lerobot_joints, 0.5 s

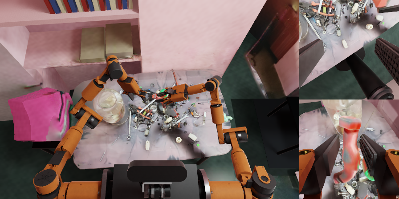R joints 148 -83 -105 -78 63 101 -42, 511 -34 346, 14 72 -68, 98 -19 0, 31. L joints -148 -96 132 -87 -60 115 -49, 479 74 385, -13 -32 -94, -33 -88 35, 70. Camera -29 22 1453, 43 0 -90, 0 -100 0
{"right_j1.pos": 147.6, "right_j2.pos": -83.5, "right_j3.pos": -105.2, "right_j4.pos": -77.8, "right_j5.pos": 63.4, "right_j6.pos": 100.8, "right_j7.pos": -41.7, "right_grip.pos": 42, "left_j1.pos": -147.5, "left_j2.pos": -95.8, "left_j3.pos": 132.1, "left_j4.pos": -87.2, "left_j5.pos": -60.4, "left_j6.pos": 115.4, "left_j7.pos": -49.2, "left_grip.pos": 97}

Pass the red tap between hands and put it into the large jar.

{"right_j1.pos": 147.6, "right_j2.pos": -83.5, "right_j3.pos": -105.2, "right_j4.pos": -77.8, "right_j5.pos": 63.4, "right_j6.pos": 100.8, "right_j7.pos": -41.7, "right_grip.pos": 0, "left_j1.pos": -144.3, "left_j2.pos": -96.1, "left_j3.pos": 126.2, "left_j4.pos": -86.4, "left_j5.pos": -60.7, "left_j6.pos": 109.0, "left_j7.pos": -48.5, "left_grip.pos": 100}
